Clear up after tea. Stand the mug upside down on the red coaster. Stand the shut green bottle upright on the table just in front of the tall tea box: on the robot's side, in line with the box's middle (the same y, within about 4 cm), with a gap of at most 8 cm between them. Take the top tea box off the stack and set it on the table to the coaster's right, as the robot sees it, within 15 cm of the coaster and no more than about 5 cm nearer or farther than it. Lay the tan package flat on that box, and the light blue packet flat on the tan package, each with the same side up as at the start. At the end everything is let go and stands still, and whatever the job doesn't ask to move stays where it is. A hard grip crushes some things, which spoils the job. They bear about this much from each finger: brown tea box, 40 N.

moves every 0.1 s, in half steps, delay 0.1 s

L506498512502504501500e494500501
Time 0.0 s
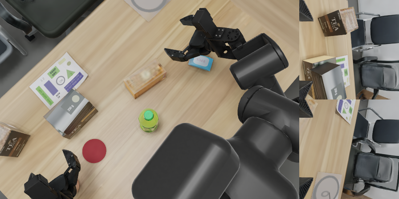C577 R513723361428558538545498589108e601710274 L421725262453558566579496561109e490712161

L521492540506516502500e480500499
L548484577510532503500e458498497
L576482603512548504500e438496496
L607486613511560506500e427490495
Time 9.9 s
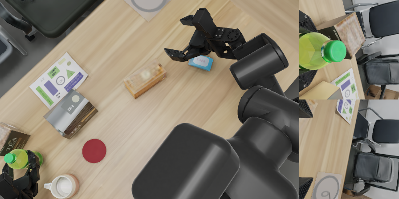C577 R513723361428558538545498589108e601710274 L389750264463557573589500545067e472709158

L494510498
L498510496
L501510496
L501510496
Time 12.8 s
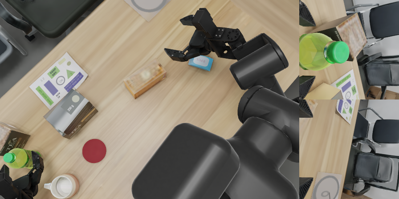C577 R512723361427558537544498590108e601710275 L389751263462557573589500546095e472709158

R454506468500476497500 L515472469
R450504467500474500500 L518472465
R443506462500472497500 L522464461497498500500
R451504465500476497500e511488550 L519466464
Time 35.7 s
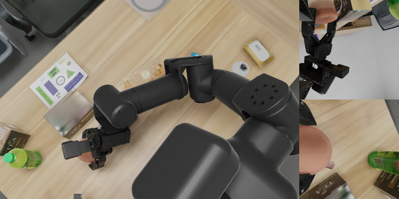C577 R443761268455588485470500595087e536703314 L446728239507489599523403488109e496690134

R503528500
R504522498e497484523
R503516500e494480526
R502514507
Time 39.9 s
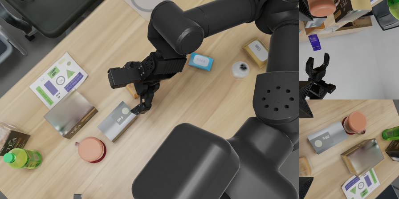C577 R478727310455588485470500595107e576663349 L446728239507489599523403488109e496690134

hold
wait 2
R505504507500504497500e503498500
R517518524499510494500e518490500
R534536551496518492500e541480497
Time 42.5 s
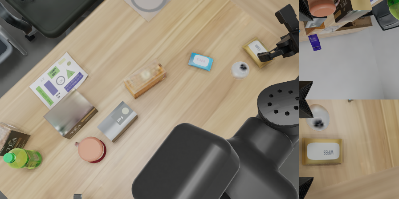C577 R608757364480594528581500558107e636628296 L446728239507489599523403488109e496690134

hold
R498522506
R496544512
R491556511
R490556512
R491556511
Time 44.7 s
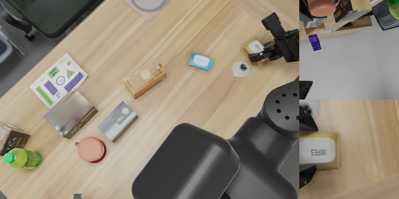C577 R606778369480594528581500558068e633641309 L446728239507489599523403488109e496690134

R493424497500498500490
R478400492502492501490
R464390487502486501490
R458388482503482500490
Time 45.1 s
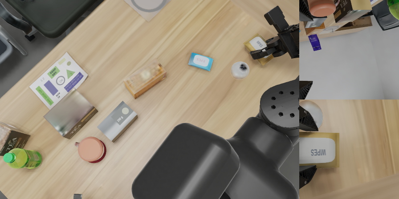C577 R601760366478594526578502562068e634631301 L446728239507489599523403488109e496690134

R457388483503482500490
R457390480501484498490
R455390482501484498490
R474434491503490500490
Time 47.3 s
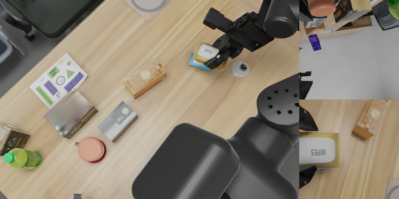C577 R546741347467595502536511593068e626632317 L446728239507489599523403488109e496690134

R344470397502438504490e413556604
R366462399506438505490e406548591
R389460405511442506490e404540577
R410460417512448507490e410530561
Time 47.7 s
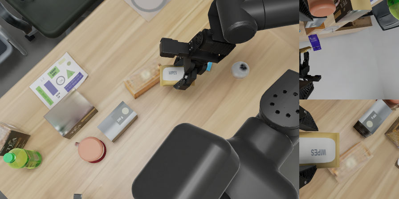C577 R517736327468594490495509599068e610643337 L446728239507489599523403488109e496690134

R433464430511456506490e419522545
R454472449509468505490e435514532
R473484470506480502490e459508518
R489492488503492503490e482504509
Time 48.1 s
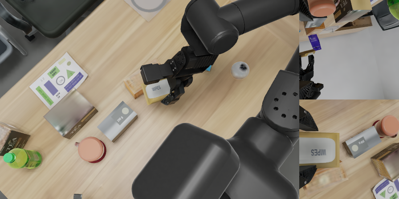C577 R506730314468594488468501595068e596647345 L446728239507489599523403488109e496690134

R494496498
hold
hold
hold
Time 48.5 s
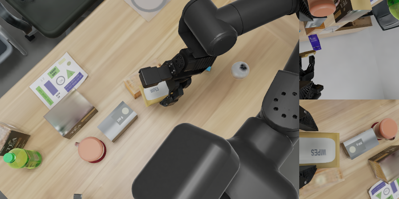C577 R505729314467594488466500594068e593648346 L446728239507489599523403488109e496690134

R490504497498496499490e486504504
R465514489497490500490e459514516
R432528479496480502490e424526524
R408542461496470502490e393534527
R396550447496466502490e371538519
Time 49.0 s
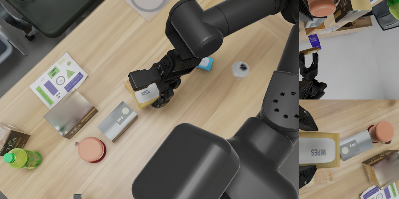C577 R495733311468593483457501590068e583651349 L446728239507489599523403488109e496690134

R398556435498462499490e362538509
R406556432501460498490e362534496
R421550433503464497490e376526487
R442540445505472497490e401520482
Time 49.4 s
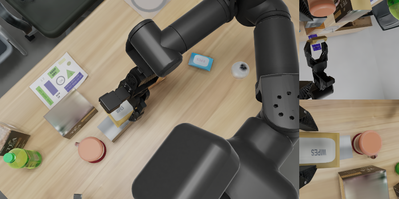C577 R474744299473593475435501576068e558658351 L446728239507489599523403488109e496690134

R465524464504482498490e437512485
R488510483501492498490e475504493
R497504497
hold
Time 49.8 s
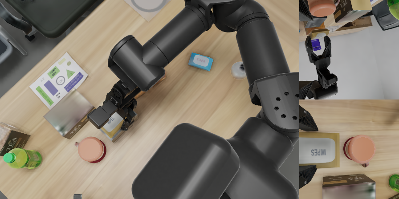C577 R468748293477594474427500568068e546661348 L446728239507489599523403488109e496690134

hold
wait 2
R500530500
R500560500
R511558496
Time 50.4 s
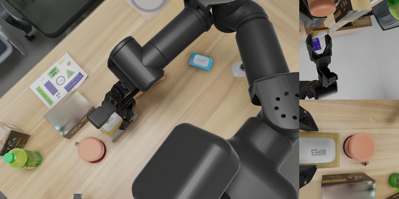C577 R467751294476594475427499568068e546662348 L446728239507489599523403488109e496690134

R509530495500500497533
R503508497498500499533
R500502500500500500530
R502502501500500500514
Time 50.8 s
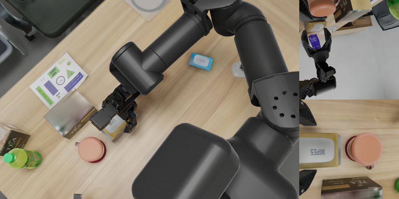C577 R468756293477594474427500568092e546665347 L446728239507489599523403488109e496690134

hold
hold
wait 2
R508472506
R513444513
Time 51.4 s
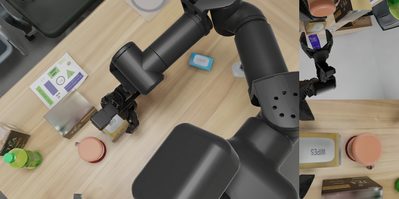C577 R469756293477594474427501568101e547664348 L446728239507489599523403488109e496690134

R518430535500508503500
R529432547500516503500
R540440558502522501500
R543446561503526503500
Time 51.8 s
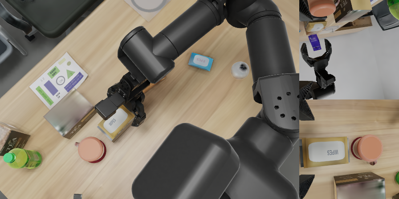C577 R475744299476594475432502573101e556658350 L446728239507489599523403488109e496690134

R545450565503528503489
R546450563502526501489
R526468541502516501491
R505486517500506503500
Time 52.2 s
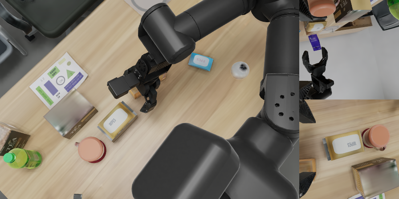C577 R485735311472594481446501584092e569653352 L446728239507489599523403488109e496690134

R497496500
hold
hold
hold
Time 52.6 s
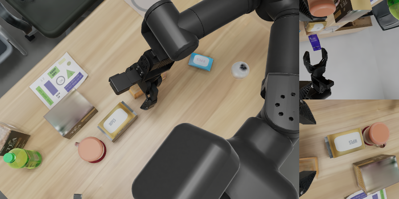C577 R485734312471594481447501585090e572653352 L446728239507489599523403488109e496690134

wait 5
R503504505500502500500e506500499
R511516524499510502500e528498497
R527536553496522502500e558496493
R548554577494534501500e584492483
R571564596493542502500e604490474
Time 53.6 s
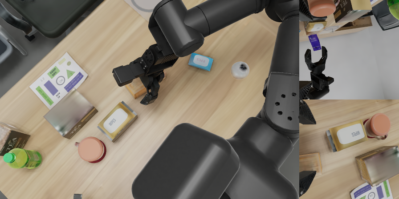C577 R487738319466593483456501590090e580652350 L446728239507489599523403488109e496690134

R597570609495546503500e620484461
R625574612495550503500e625480444
R647572604496550505500e626478430
R667566592499548504500e619472417
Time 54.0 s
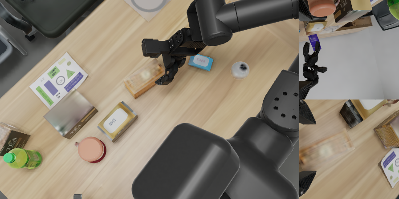C577 R505750341457590492487502599090e603649341 L446728239507489599523403488109e496690134

R681556569500546503500e608472408
R673542547501544506500e594474404
R657528529501538506500e576474407
R638522511502530504500e557478417
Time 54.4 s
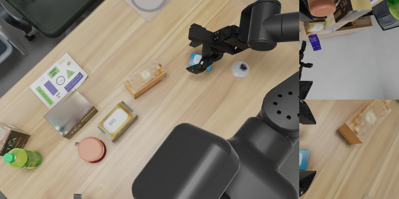C577 R537759355452587507517501598090e623643324 L446728239507489599523403488109e496690134

R604514499502522501500e540482435
R566510492500514500500e523490459
R525504495e508496484
R508502496
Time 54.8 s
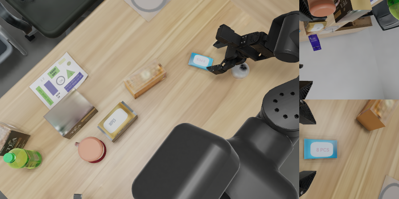C577 R555762356452586515530500595090e631640313 L446728239507489599523403488109e496690134

hold
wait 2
R490522502
R478546505
R469556506
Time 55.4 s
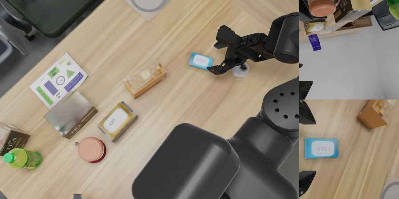C577 R554765357452586516531500595090e629641314 L446728239507489599523403488109e496690134

R469556506
R475548505
R482538503
R489526501
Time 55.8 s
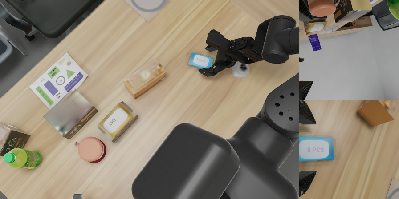C577 R549774358452586516531500595090e623647324 L446728239507489599523403488109e496690134

R493516499
R497508500500500500460
R497504500500500500460
R498502499500500500460
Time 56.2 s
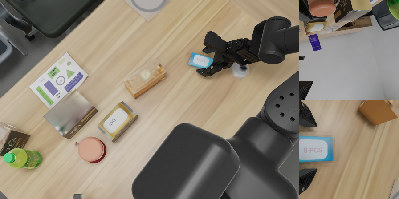C577 R548777359452586515531500595073e620648327 L446728239507489599523403488109e496690134

R498500499500500500460
R500500500500500500460
R500502500500500500460
R500502500500500500460
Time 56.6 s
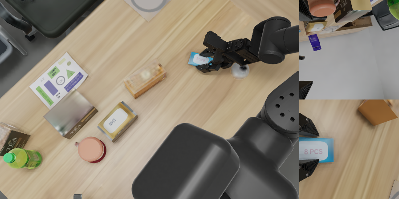C577 R548777359452586516531500595047e620648328 L446728239507489599523403488109e496690134

R500500500498500499460
R501496498
R500492500
R492462494502498501490
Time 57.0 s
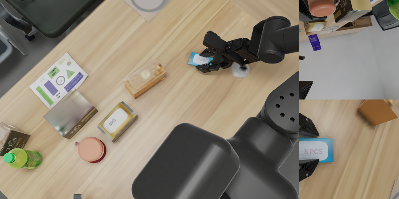C577 R548777358453587515531501595047e621648327 L446728239507489599523403488109e496690134

R482430490
R455420473500486503490
R432422460500476503490
R421428449503472503490
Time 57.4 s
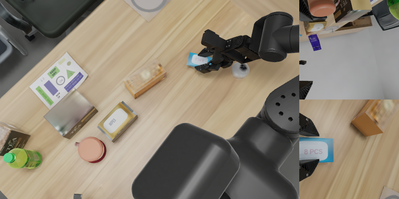C577 R543766353452587511524501597047e625645321 L446728239507489599523403488109e496690134

R420432446503472503490
R420434443500470503490
R417434443500470503490
R417434443500470503490
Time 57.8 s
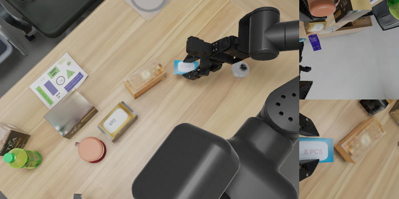C577 R528753341451587501504501600047e624644323 L446728239507489599523403488109e496690134

R416432442500470503490
R416432445503470503490
R415432443503470503490
R417432443502470504490
